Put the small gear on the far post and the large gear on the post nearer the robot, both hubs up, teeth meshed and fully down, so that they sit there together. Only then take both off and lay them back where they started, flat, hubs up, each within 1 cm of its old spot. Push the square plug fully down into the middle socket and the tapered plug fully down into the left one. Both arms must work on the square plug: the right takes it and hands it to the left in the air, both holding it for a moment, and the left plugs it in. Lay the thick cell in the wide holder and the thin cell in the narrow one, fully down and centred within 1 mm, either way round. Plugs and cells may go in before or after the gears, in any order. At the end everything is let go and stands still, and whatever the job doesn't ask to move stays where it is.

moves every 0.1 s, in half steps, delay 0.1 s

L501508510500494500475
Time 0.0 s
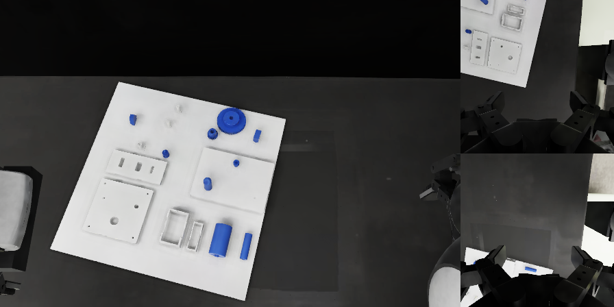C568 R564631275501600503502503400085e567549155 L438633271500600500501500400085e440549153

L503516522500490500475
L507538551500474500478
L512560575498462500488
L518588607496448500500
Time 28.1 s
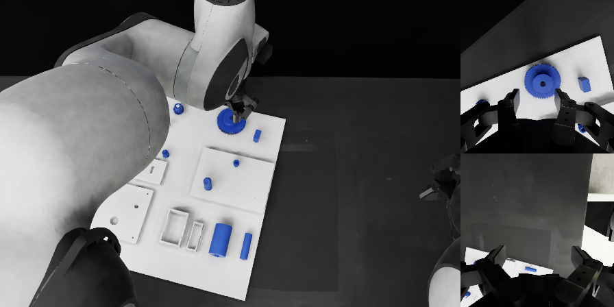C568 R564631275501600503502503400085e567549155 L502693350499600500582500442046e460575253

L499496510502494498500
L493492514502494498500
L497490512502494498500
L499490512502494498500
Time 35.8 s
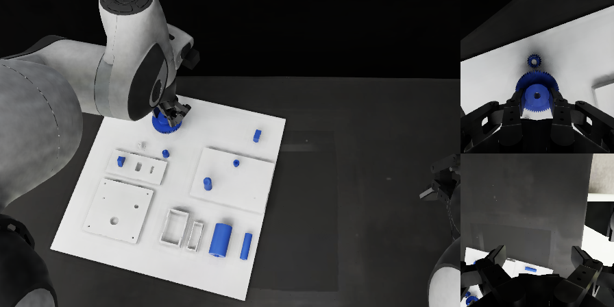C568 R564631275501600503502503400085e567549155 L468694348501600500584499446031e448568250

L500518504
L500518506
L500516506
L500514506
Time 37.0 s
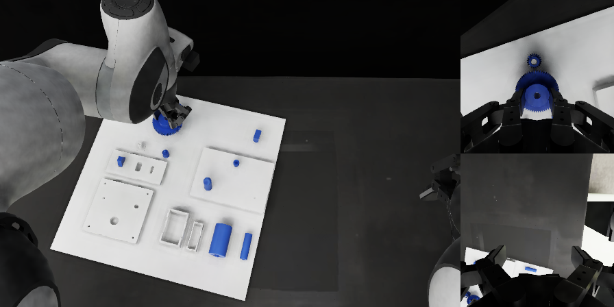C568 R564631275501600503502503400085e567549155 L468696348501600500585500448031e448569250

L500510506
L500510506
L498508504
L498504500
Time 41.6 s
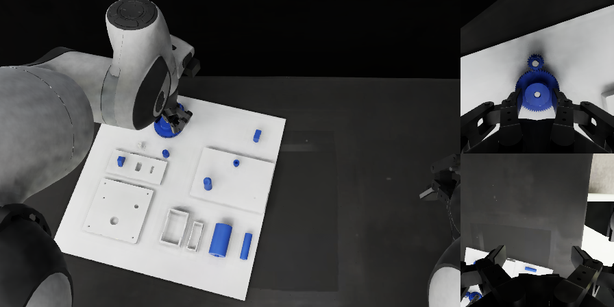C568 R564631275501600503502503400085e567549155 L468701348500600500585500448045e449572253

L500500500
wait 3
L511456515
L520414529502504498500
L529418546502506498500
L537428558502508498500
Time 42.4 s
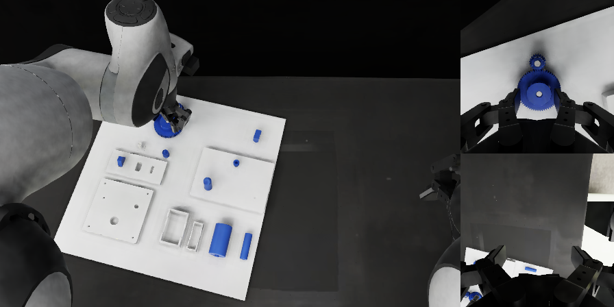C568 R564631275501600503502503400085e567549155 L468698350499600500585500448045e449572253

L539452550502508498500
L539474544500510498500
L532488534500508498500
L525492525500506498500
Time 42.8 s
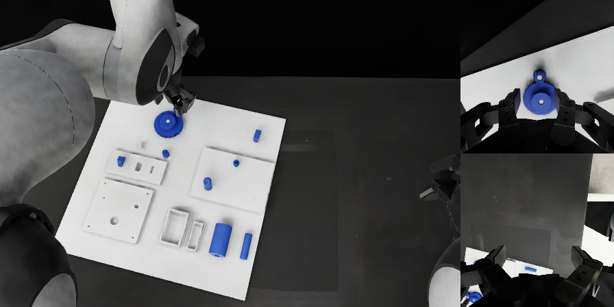C568 R564631275501600503502503400085e567549155 L471694355499600500585501447045e450573253

L521488521500506498500
L517482517
L517476517500506498500
L517474515
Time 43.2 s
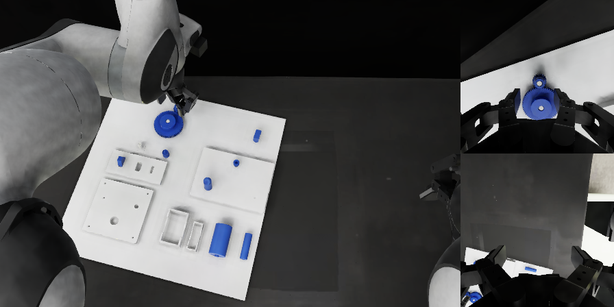C568 R564631275501600503502503400085e567549155 L471695356499600500584500446045e450574254

L515476513
L512486507
L508494500
hold
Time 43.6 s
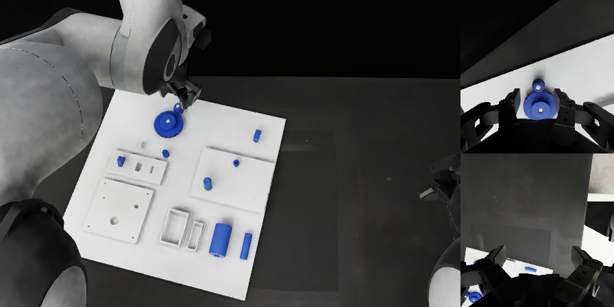C568 R564631275501600503502503400085e567549155 L473692358500600500583500444045e450574254

hold
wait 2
L500506498500498500490
L500512496500498500490
L500522496500498500493
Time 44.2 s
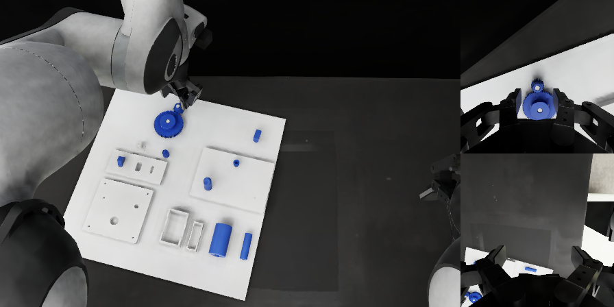C568 R564631275501600503502503400085e567549155 L473692358500600500583500444035e451575255

L500530496
L500536498
L500540502
L502534506
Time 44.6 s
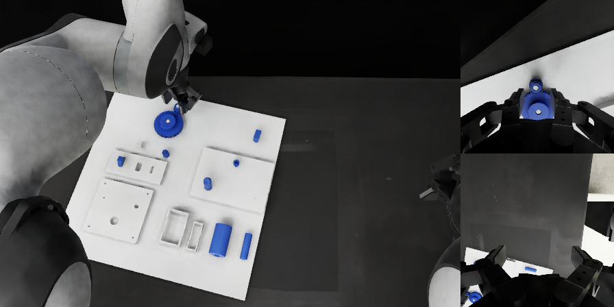C568 R564631275501600503502503400085e567549155 L473697356500600498583499444035e451576256

L502528508
L502516508506498498500
L501506510506498498500
L499502510506498498500
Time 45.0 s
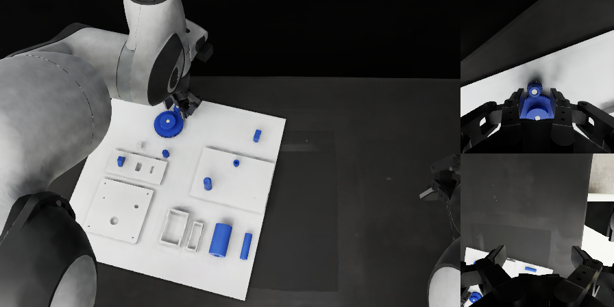C568 R564631275501600503502503400085e567549155 L473700356500600498583499444035e451578257

L500500508
L500500508
L500500506
L500500504
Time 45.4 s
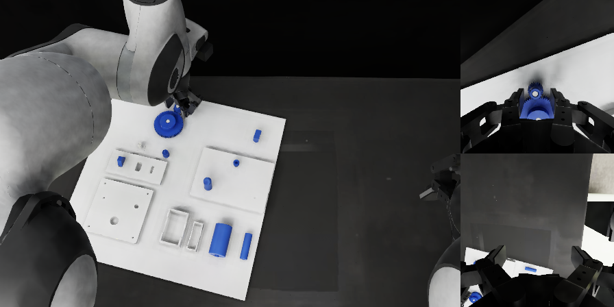C568 R564631275501600503502503400085e567549155 L473700357500600500583500444035e451578257

hold
L498502498
L498502496
hold
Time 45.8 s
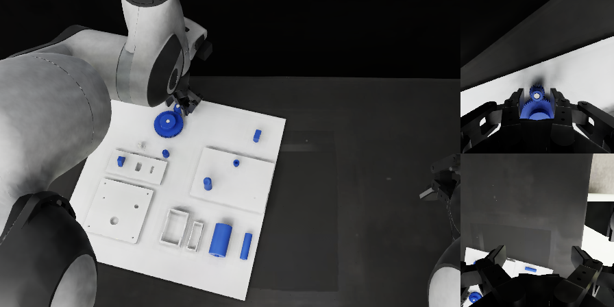C568 R564631275501600503502503400085e567549155 L473700357501600501583500445035e451578257

hold
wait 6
L500490500
L500484500
L500472500
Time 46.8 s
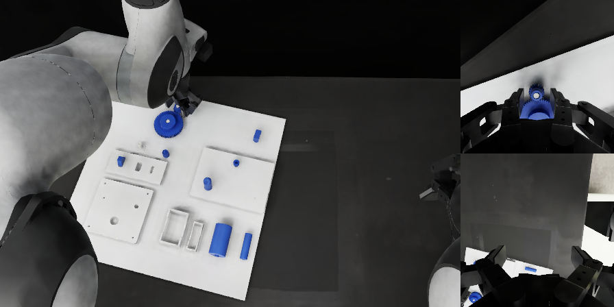C568 R564631275501600503502503400085e567549155 L473700357501600501583500445035e451578257

L498464500
L498464498
L498468494
L499478490
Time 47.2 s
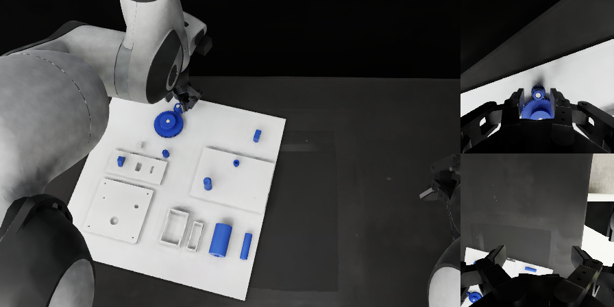C568 R564631275501600503502503400085e567549155 L473696359501600503583501445035e451576256

L497488488
L497494488494500502500
L497496488494500502500
L499496488
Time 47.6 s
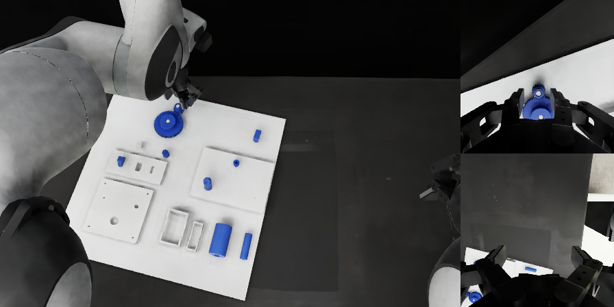C568 R564631275501600503502503400085e567549155 L473695359501600502583501445035e451576255

L499496490
L498496492
L498496496
L498496498
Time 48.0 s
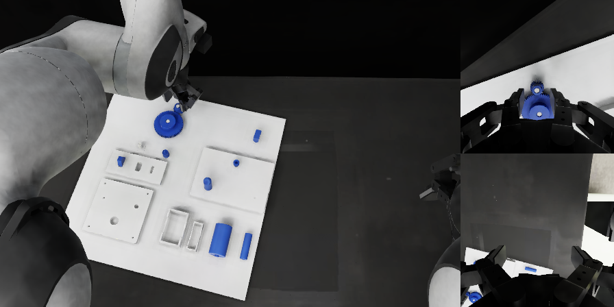C568 R564631275501600503502503400085e567549155 L473695357500600500583500445035e451575255

hold
hold
hold
hold
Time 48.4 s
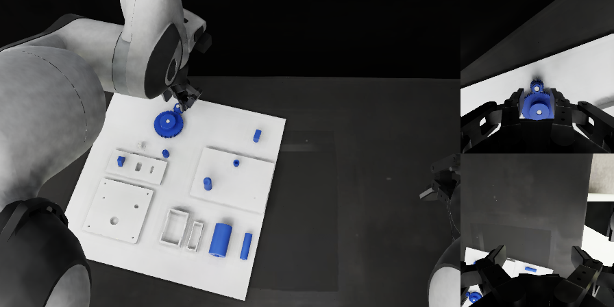C568 R564631275501600503502503400085e567549155 L473694357500600500583500445035e451575255

L500506500
L500508500
L502516500
L502524500
L502530502
L502536504
L502536508
L503534510
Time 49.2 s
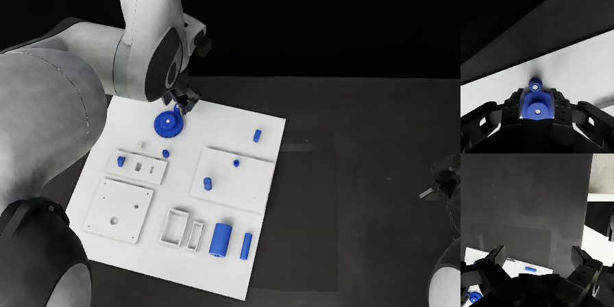C568 R564631275501600503502503400085e567549155 L473697356500600498583499445035e451576255

L503526514
L505520514
L505516516
L505514516
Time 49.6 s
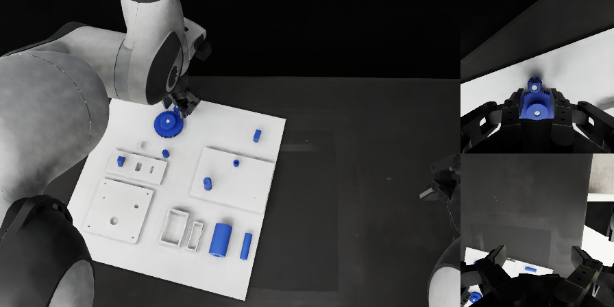C568 R564631275501600503502503400085e567549155 L473698355500600498583499445035e451576256

L503514516
L503514514
L501512510
L502506508
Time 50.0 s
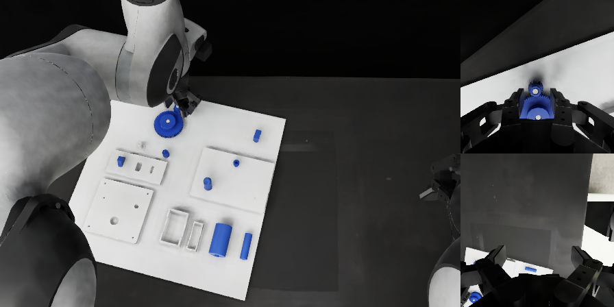C568 R564631275501600503502503400085e567549155 L473700356500600500583500445035e451577256

L502502508
L502498506
L502496504
hold
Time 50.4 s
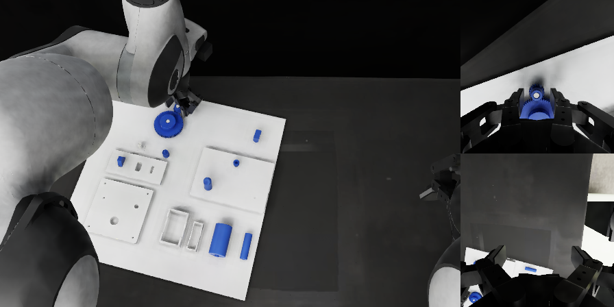C568 R564631275501600503502503400085e567549155 L473700357501600501583500445035e451578257

hold
L498500496
L498500496
L498500496
L498500496
L498500496
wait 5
L500498498500500500465
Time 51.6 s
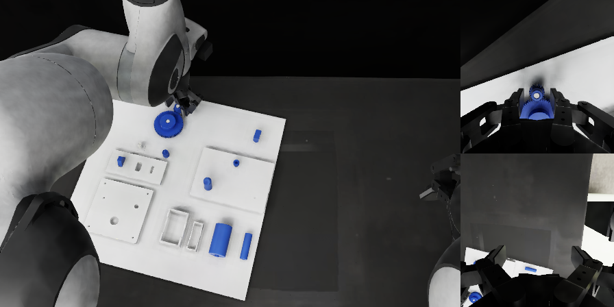C568 R564631275501600503502503400085e567549155 L473700357500600500583500445035e451578257

L500498500500500500465
L500496500500500500468
L500496500500500500478
L500492500500502500486
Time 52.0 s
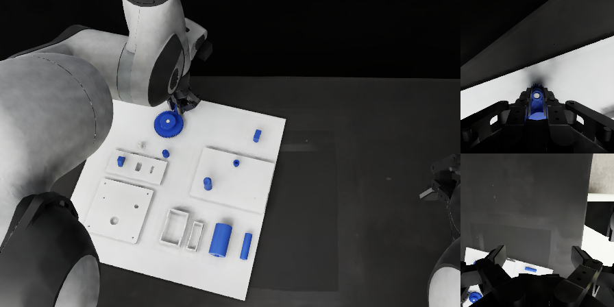C568 R564631275501600503502503400085e567549155 L473700357500600500583500445014e451578257

L500488498500502500486
L500466498500502500486
L500444498
L511424491
L519414483
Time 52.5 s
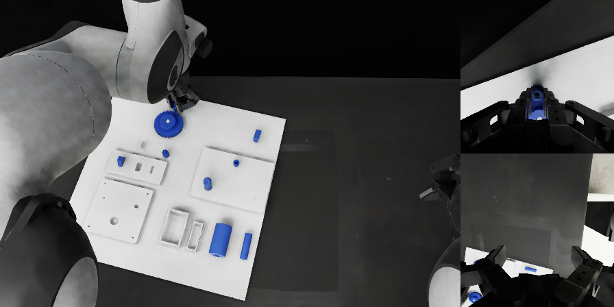C568 R564631275501600503502503400085e567549155 L473696358500600500583500445014e452576255

L549434459
L574460434
L591504413
L598534404
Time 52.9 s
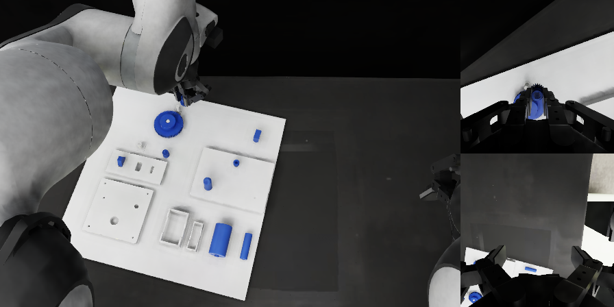C568 R564631275501600503502503400085e567549155 L482689353500600500583500444014e454572252

L573556422
L543564444
L514554471
L499546490
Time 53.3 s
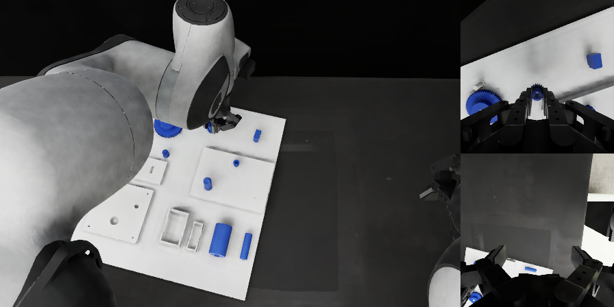C568 R564631275501600503502503400085e567549155 L492697342500600498583499444014e458571250

L494530502
L496516504
L498508506
L500504506
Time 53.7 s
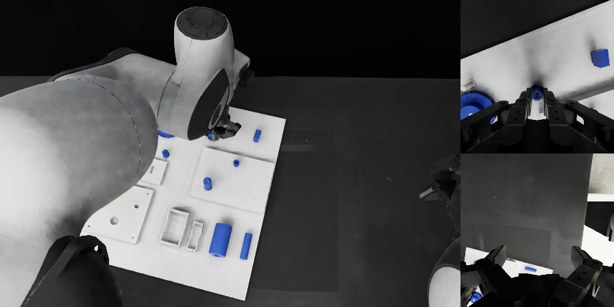C568 R564631275501600503502503400085e567549155 L492700342500600498583499444014e459572251

L500504504
L500504504
L498504502
L498504500
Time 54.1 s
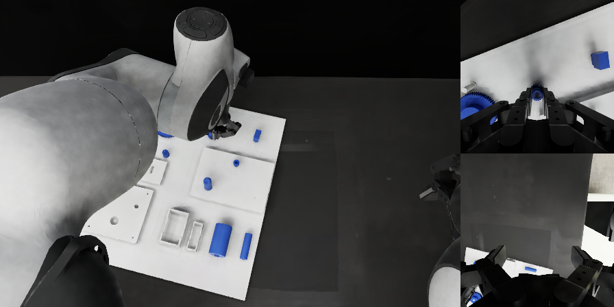C568 R564631275501600503502503400085e567549155 L492700343500600500583500444014e459572251

hold
hold
hold
hold
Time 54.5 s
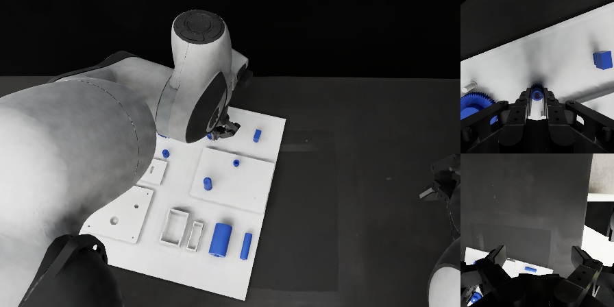C568 R564631275501600503502503400085e567549155 L492701343500600500583500444014e458572251

hold
hold
hold
hold
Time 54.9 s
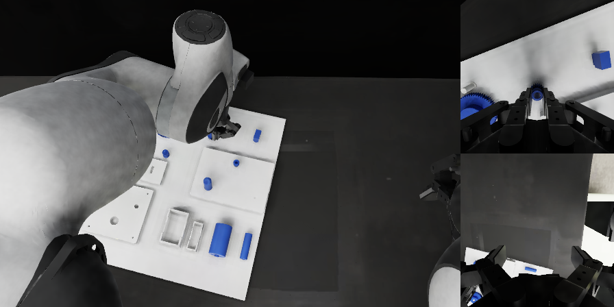C568 R564631275501600503502503400085e567549155 L492701342500600500583500444014e458572251

L498498500500500502533
L498498500500500502533
L500496500500500500533
L500492500500500500524
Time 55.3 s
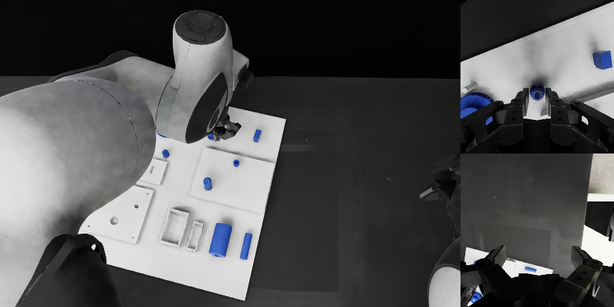C568 R564631275501600503502503400085e567549155 L492701343500600500583500444032e458572251

L496476500500500500514
L490460501500500500505
L459444510
L427436514
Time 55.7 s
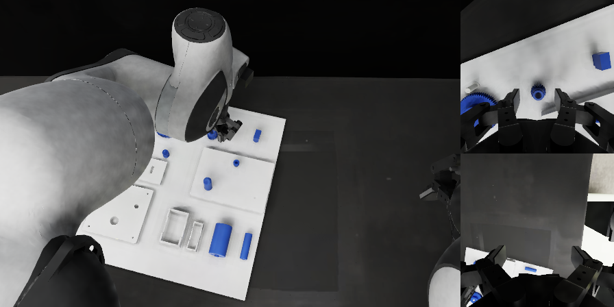C568 R564631275501600503502503400085e567549155 L491698344500600502583501445046e457571250

L395454516
L375474517
L387496511
L410510505
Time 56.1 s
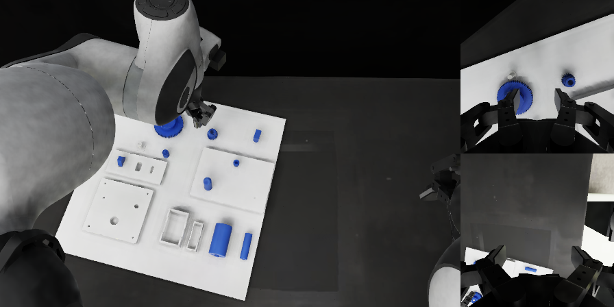C568 R564631275501600503502503400085e567549155 L474693349500600502584502446046e452568249

L452510497496504500500
L486506495
L504504494
L508502496
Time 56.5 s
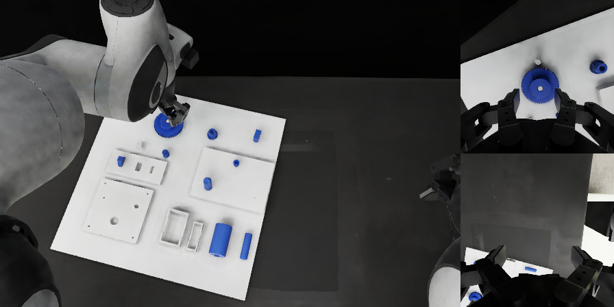C568 R564631275501600503502503400085e567549155 L467694349499600502584502446046e449568250

L508502496
L506502496
L504502496
hold
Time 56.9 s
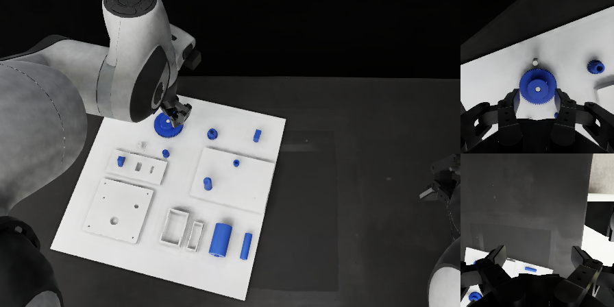C568 R564631275501600503502503400085e567549155 L468694349499600502583502444046e449568250

hold
hold
hold
hold
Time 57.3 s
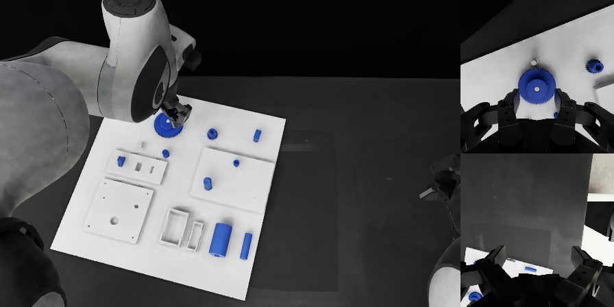C568 R564631275501600503502503400085e567549155 L468694348500600501583501444046e450568250

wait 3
L500502502
L500506502
L500516500
L498524500
L500530502
